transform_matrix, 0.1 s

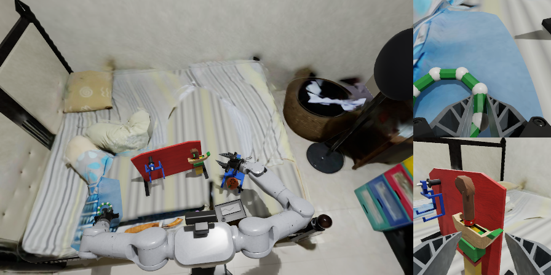R 493 -129 366, 56 80 -19, 82 -58 -1, 45. L 322 613 109, 75 13 -64, 6 -99 -13, 13. Camera -106 -20 1524, 55 -4 -84, -10 -99 -2
right matrix: 0.122 0.818 0.563 0.493 0.150 -0.575 0.804 -0.129 0.981 -0.014 -0.193 0.366; gripper: 0.045
left matrix: 0.655 0.057 0.754 0.322 -0.062 -0.990 0.129 0.613 0.753 -0.131 -0.644 0.109; gripper: 0.013

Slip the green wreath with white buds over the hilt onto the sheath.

right matrix: 0.122 0.817 0.563 0.493 0.151 -0.576 0.803 -0.129 0.981 -0.013 -0.194 0.366; gripper: 0.046
left matrix: 0.641 0.039 0.767 0.326 -0.068 -0.992 0.107 0.598 0.765 -0.121 -0.633 0.156; gripper: 0.000
